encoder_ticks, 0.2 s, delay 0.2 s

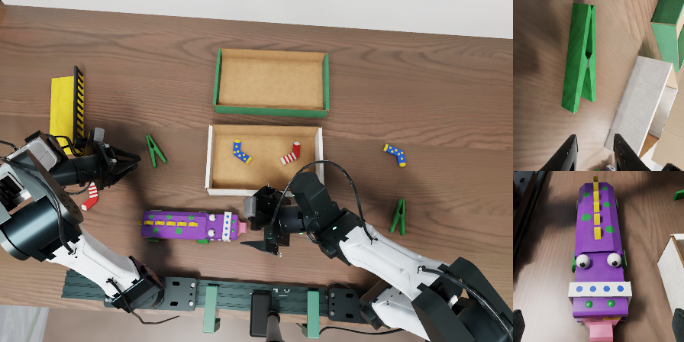R joints 43 79 26 10 -40 -29, 161 43 101, -1 86 -52, 100 0 -3, 90. L joints 40 112 59 -51 52 12, 294 327 64, 41 -69 -59, 38 -46 80, 23. Camera 10 23 925, 31 1 -95, 6 -100 1
2541,2946,2346,2165,1591,1721,90,2499,3318,2725,1464,2642,2179,23

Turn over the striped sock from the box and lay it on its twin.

2503,2990,2500,1897,1626,1552,76,2500,3299,2739,1463,2651,2185,23
